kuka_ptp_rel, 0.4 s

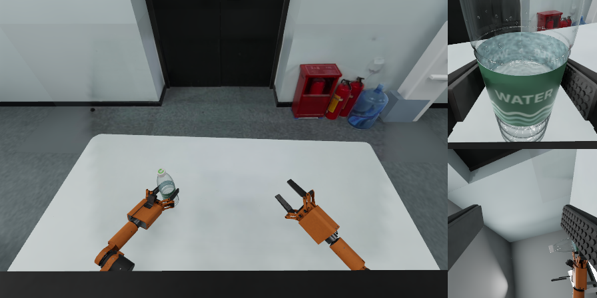R joints 82 -82 -90 -80 127 44 -14, 431 -197 264, 80 59 9, -13 32 -94, 73. L joints -69 -87 114 -97 18 3 -13, 516 221 129, 87 -39 -29, -41 -91 0, 62. Torso joints 22. Base. Camera 56 0 889, 66 0 -75, 0 -100 0

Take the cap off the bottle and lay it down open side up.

R: PTP_REL {A1 -0.68, A2 -2.49, A3 -0.62, A4 1.95, A5 2.32, A6 1.19, A7 2.67}
L: PTP_REL {A1 0.94, A2 -1.43, A3 3.23, A4 0.31, A5 1.24, A6 -0.26, A7 1.22}
L: GRIP(21.3)
